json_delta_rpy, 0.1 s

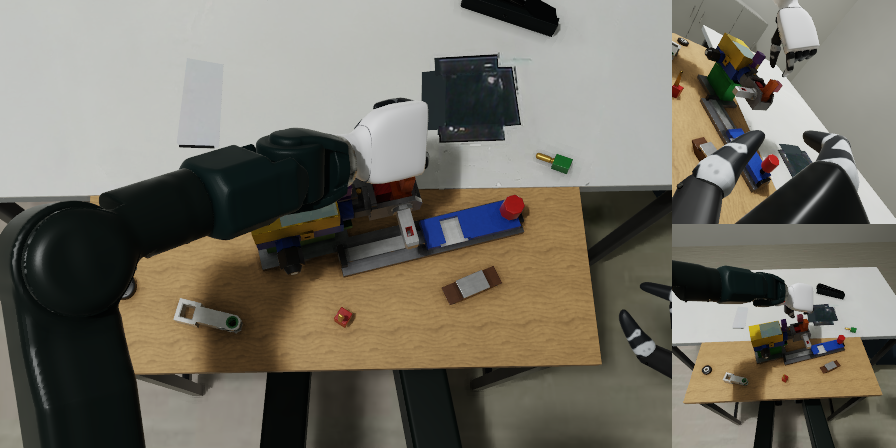R 335 -297 230, 56 83 -4, 67 -42 61, 30, tips 8 71 188, 24 121 186, 7 87 132, -14 98 127, -34 112 121. L 519 -21 195, 27 -3 -96, 28 -95 11, 34, tips 10 99 184, 0 139 196, 15 94 146, 37 102 140, 57 114 131. Camera 180 39 1017, 29 0 -96, 1 -100 0

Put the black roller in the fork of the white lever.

{"right": {"grip": 0.36}, "left": {"position": {"x": -12.2, "y": 14.5, "z": 11.2}, "rotation": {"roll": -1.4, "pitch": 1.7, "yaw": 3.0}, "grip": 0.41}}
